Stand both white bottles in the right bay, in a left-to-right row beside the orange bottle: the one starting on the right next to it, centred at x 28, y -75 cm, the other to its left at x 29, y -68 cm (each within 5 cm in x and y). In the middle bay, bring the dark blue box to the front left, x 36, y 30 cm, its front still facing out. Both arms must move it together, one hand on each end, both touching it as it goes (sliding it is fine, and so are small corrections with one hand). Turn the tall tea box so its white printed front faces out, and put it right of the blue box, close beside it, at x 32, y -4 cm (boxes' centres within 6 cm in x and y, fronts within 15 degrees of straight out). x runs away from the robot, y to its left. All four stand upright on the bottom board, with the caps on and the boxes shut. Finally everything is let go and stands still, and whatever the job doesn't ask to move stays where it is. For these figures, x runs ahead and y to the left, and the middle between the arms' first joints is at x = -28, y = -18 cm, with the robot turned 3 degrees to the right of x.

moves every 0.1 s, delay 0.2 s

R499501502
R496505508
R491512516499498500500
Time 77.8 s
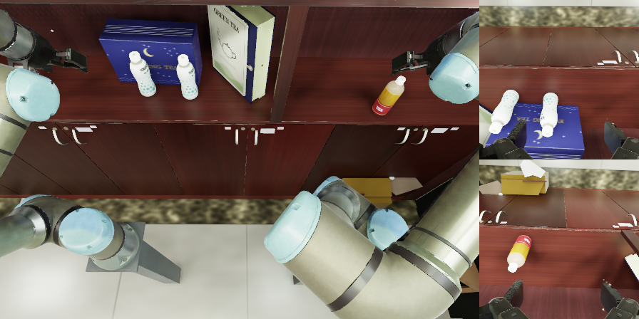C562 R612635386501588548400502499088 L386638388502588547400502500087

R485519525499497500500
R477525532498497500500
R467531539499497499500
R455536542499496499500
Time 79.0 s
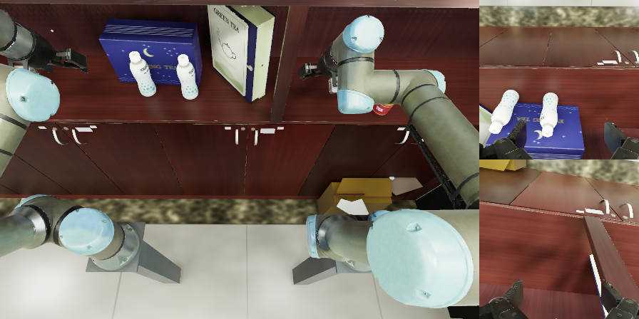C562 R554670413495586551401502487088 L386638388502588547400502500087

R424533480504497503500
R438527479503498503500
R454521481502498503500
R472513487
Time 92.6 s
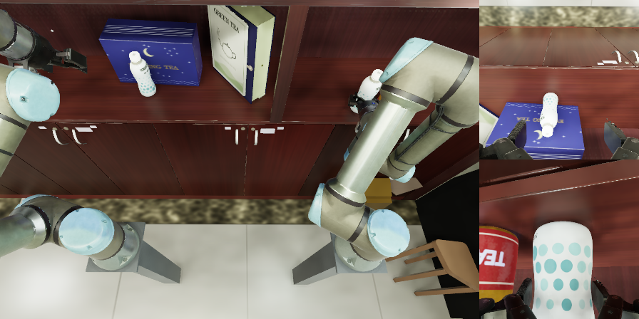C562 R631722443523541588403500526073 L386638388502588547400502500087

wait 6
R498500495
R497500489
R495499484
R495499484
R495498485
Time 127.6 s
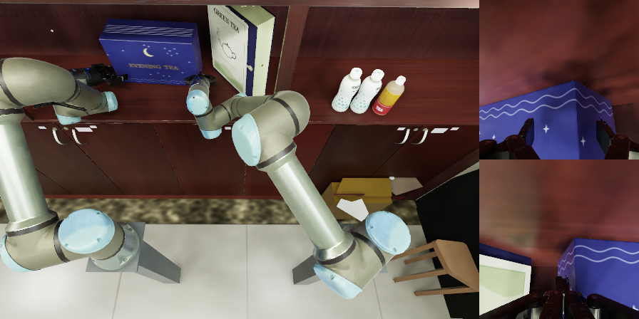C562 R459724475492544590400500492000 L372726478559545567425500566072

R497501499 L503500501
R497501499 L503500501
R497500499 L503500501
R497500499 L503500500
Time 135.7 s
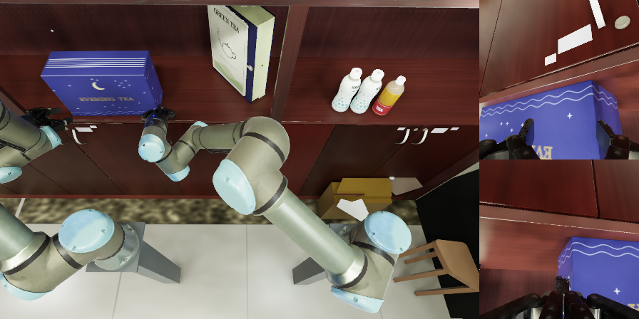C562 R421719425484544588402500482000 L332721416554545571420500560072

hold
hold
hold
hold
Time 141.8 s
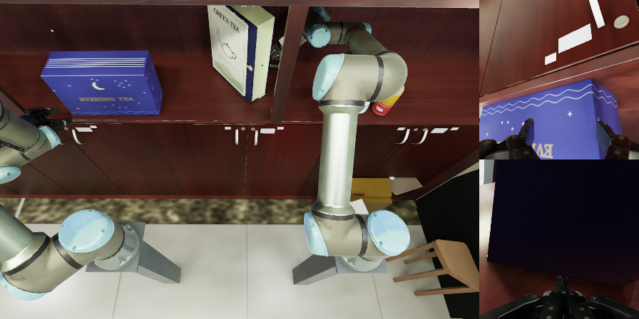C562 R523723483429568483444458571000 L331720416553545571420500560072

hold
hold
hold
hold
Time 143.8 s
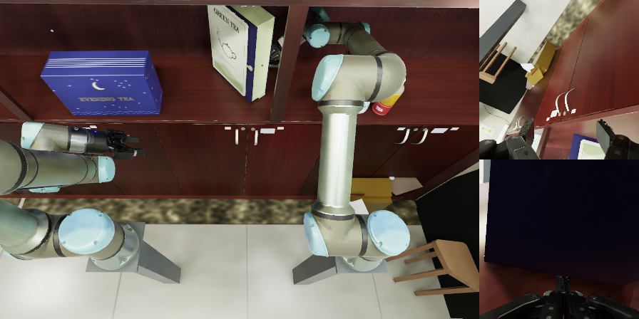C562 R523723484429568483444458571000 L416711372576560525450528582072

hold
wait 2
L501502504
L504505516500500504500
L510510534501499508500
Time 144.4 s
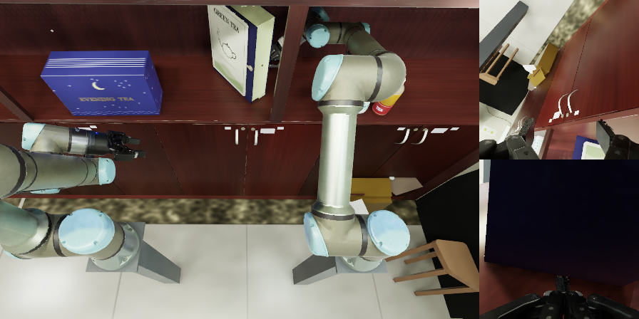C562 R523723484429568483444458571000 L416711372576560525451528582072

L519514553502498512500
L530518569504497513500
L543519581507495513500
L558517588510493511500
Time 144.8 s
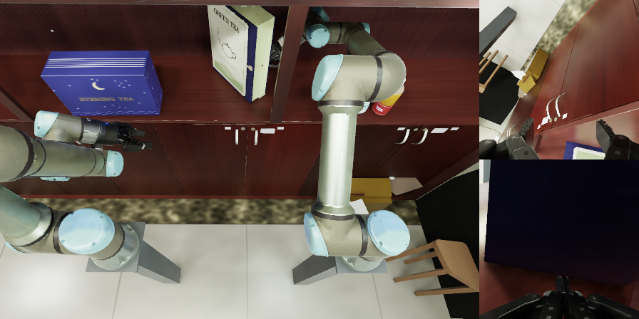C562 R523723484429568483444458571000 L421715388567568528446520582072

L574514588512490508500
L589510583513488504500
L599507571514487499500
L604504557514487494500
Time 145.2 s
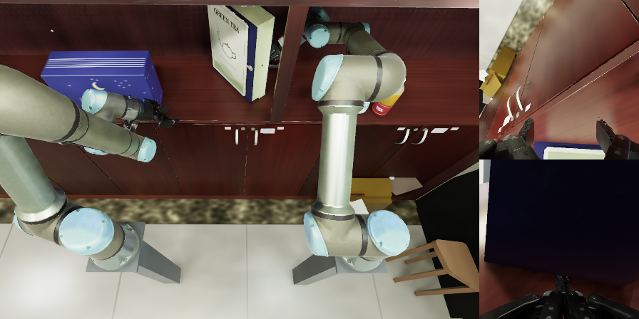C562 R523723484429568483444458571000 L440720417556571542437504578072

L602501540513488490500
L594500524511489488500
L579500511509491488500
L561500503506493490500
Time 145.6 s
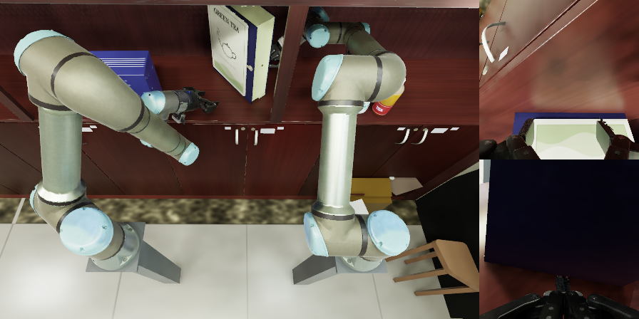C562 R523723484429568483444458571000 L476721438552558562426496567072

L538501499503496493500
L517501498501499497500
L504501499
hold
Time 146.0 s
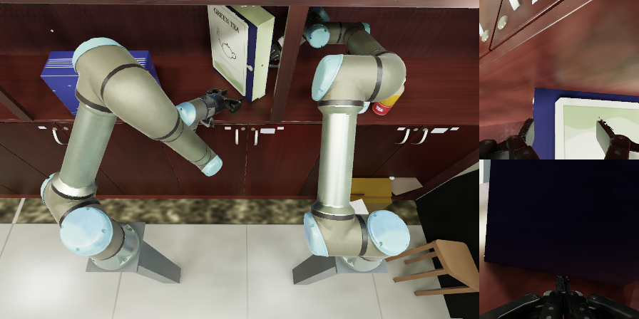C562 R523723484429568483444458571000 L496720440553547570420500560072

hold
hold
hold
R498502498 L505501503500500500460
R495503496 L510502507500500500460
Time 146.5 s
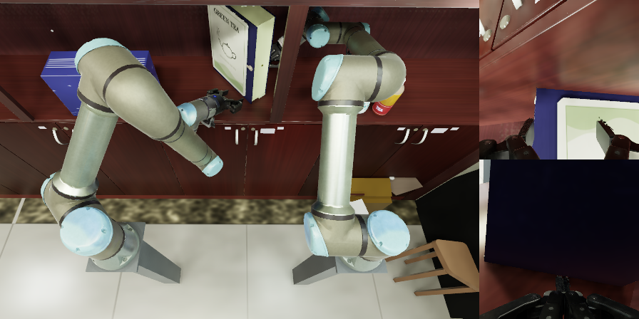C562 R523723484429568483444458571000 L496721440553547570420500561072

R493505495 L514503510500500500460
R493503495 L514504510500500500460
R494503495 L513504509500500500463
R495502496 L511504508500500500470
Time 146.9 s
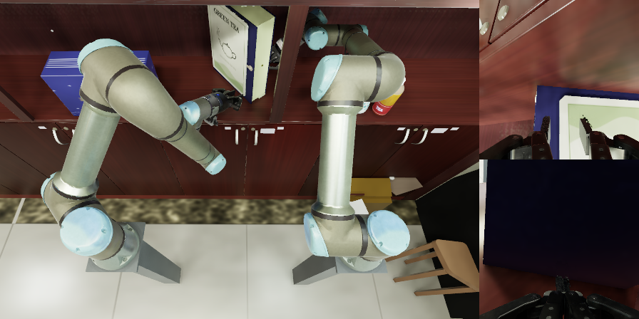C562 R521725482429568483443458571000 L500721443554547570420500561029

R492501495 L511503507500500500486
R489500493 L512502508
R487501490 L514502509
R489500492 L512502508
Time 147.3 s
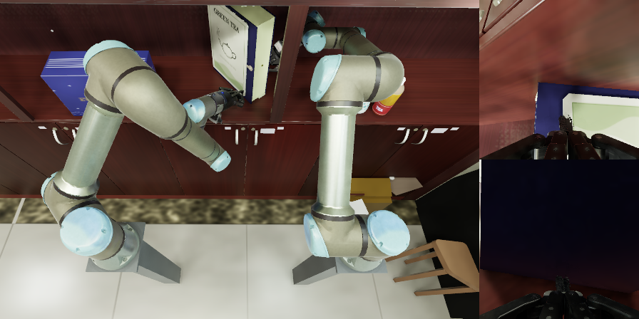C562 R518727480429568483443458571000 L504721446554546571420500561000

R488499494 L502502502
R486498494500498501500 L493502496499499500500
R481498492500497502500 L488502493
R481498492500497503500 L487500493
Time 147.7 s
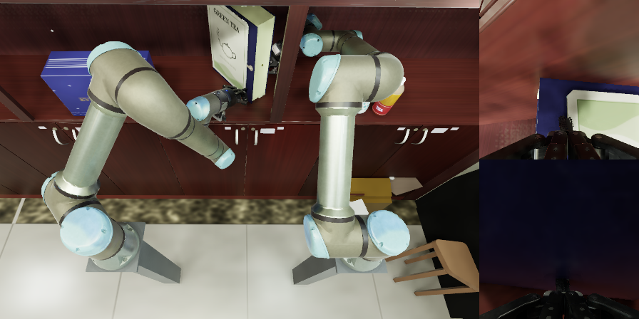C562 R515727478429568484443458571000 L506722448554547570420500561000

R481499492500498502500 L487499494
R482500492500497502500 L487499494500499500500
R486500494 L491499495
R485500494500497502500 L491498495
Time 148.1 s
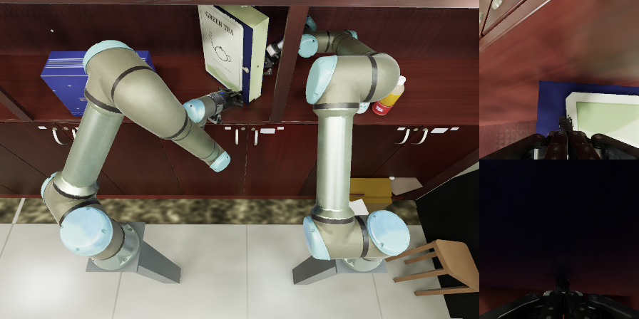C562 R510727476428567482442457569000 L502722445553547570420500560000

R485500493 L491498494
R482500492499497502500 L489498493
R482500492499497502500 L489499494501499500500
R481500493500497502500 L489499494
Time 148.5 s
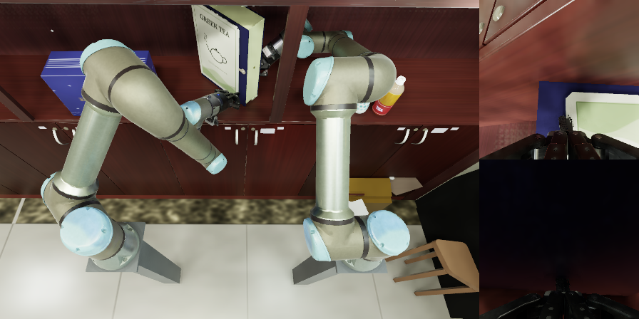C562 R505727474427565480441455567000 L498722443552547571419500559000

R482500493500498502500 L488499494
R486500494 L491498495
R487500493499498502500 L491498495
R486500493500497502500 L491498495500499500500
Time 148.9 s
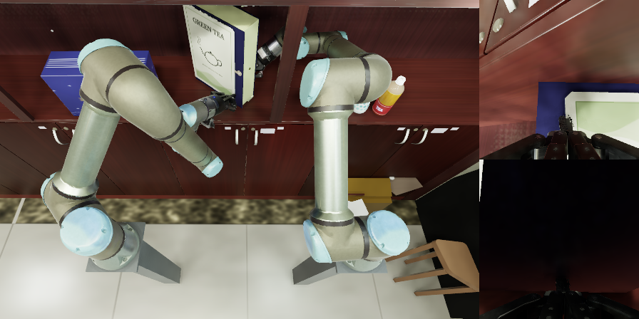C562 R499727472426564478440454566000 L494722441552547572419500559000

R482501492500497502500 L490498493
R482501492500497502500 L490499493
R482501492500497502500 L490499493500499499500
R482500492500497502500 L490499493
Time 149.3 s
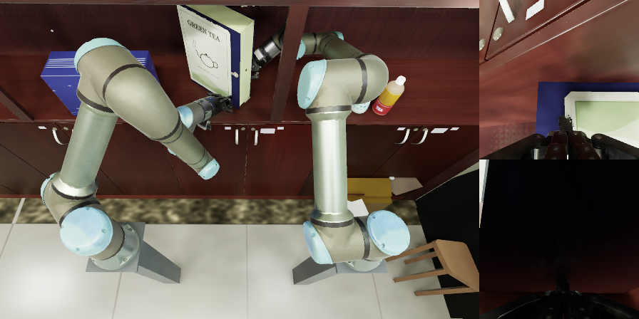C562 R494727470426562475439453564000 L491722438551548572418499558000

R486500494 L493499495
R487500494499498501500 L494498495
R486500493499498502500 L493498495500499500500
R483500492500497502500 L491498493
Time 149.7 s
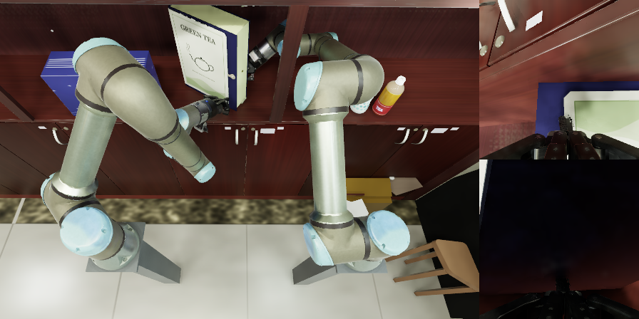C562 R490727467425561473438452562000 L488722436551547572418500557000

R482500492500497502500 L492499493
R483501492500497502500 L492499493501499500500
R484501492499497502500 L493499494
R485501492500497503500 L494499494
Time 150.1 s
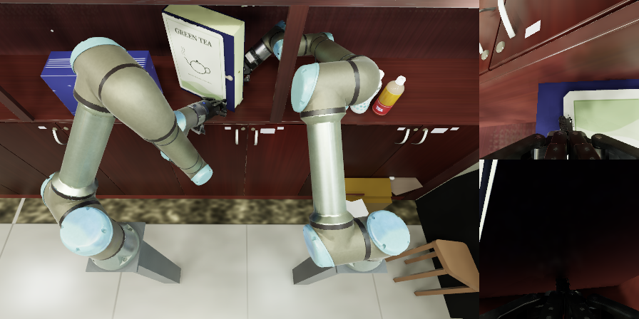C562 R484726465425559471437451560000 L485722434550547573418500557000

R484501492499496503500 L495499494500499499500
R482500491500496503500 L495499493
R482500491499496503500 L495499493500498499500
R483500492500495503500 L497499494
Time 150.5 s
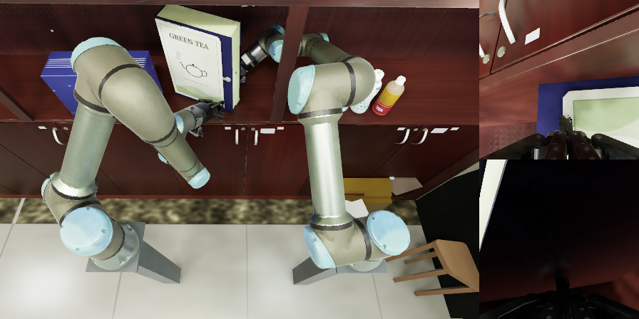C562 R480727463424557468437449558000 L483722432549547573417500556000

R483501492499495504500 L498499495500498500500
R484501493500495503500 L499499495
R484501492499494504500 L501499496500498500500
R485500493499493504500 L502499498
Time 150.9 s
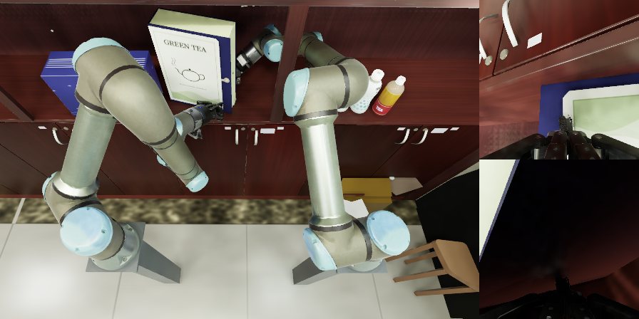C562 R474727460424553463436446555000 L482722429548547574416500554000

R488500495499495504500 L503499499
R489500495499495504500 L503499501500498500500
R489500495499495504500 L504499502
R490501495500495504500 L504499502
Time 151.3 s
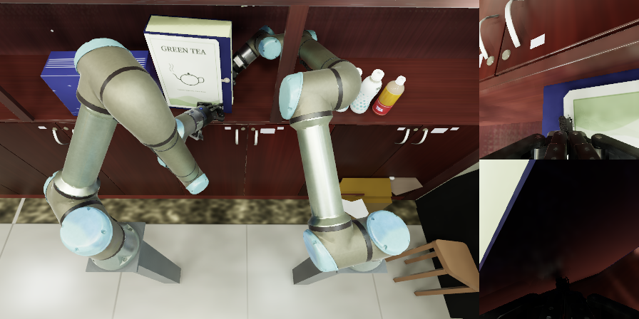C562 R470726458424550458435444551000 L482722429547547575415500553000

R491501495500495503500 L504499503500499500500
R492501496499495503500 L505500504
R491501496499495503500 L505500504500498500500
R496496501499497502500 L503495500
